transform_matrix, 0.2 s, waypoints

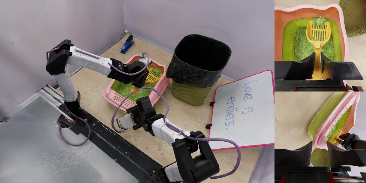R 185 -9 95, 29 65 -70, 28 64 71, 52. L 323 89 122, 79 3 -61, 3 -100 0, 22. Camera -272 -337 938, 50 39 -78, 61 -79 0
right matrix: -0.914 0.279 0.293 0.185 0.405 0.641 0.652 -0.009 -0.005 0.715 -0.699 0.095; gripper: 0.052
left matrix: 0.607 0.030 0.794 0.323 0.016 -1.000 0.025 0.089 0.795 -0.003 -0.607 0.122; gripper: 0.022

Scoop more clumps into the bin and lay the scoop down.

right gripper: 0.046
left matrix: 0.613 0.015 0.790 0.287 -0.027 -0.999 0.039 0.109 0.790 -0.045 -0.612 0.147; gripper: 0.000
